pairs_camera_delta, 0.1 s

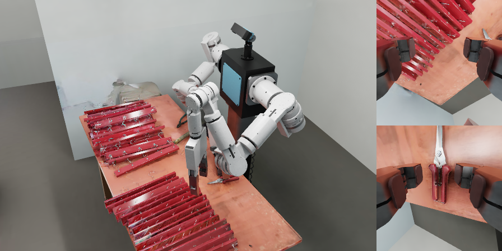R 189 271 1843, 16 98 12, -26 -7 96, 72. L 51 265 1550, 7 79 60, 38 -58 72, 102. Camera 1298, 0 -83 -56

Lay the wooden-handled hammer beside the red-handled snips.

R: position x=-1 y=-6 z=-1 grip=-1 | L: rotation rx=+0.0 ry=+0.0 rz=+0.0
